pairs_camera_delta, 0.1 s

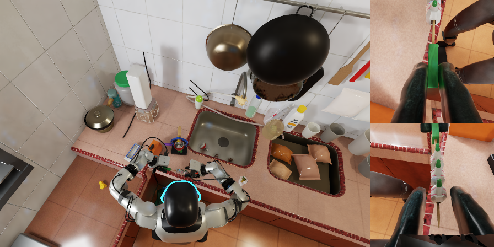R 10 269 1089, -82 22 52, 14 -82 55, 27. L -113 251 1088, 52 53 67, -12 83 -55, 10. Camera 1131, 2 -54 -84

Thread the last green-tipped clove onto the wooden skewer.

R: position x=+9 y=-4 z=-6 rotation rx=+0.0 ry=+0.3 rz=+0.1 grip=+1 | L: grip=-10
